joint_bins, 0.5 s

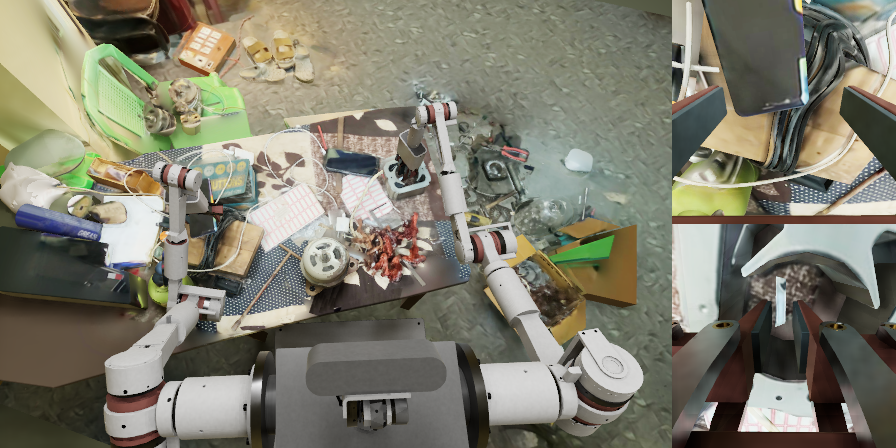R joints 154 -98 -92 -40 -2 105 70, 632 -189 33, -1 0 -100, -89 -46 1, 16. L joints -115 -85 102 -113 -11 135 -19, 477 415 110, 2 2 -100, 3 -100 -2, 78. Camera 41 36 1239, 34 0 -94, -4 -100 -1

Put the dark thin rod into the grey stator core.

135 122 126 99 127 165 131 56 128 128 128 128 128 128 128 255
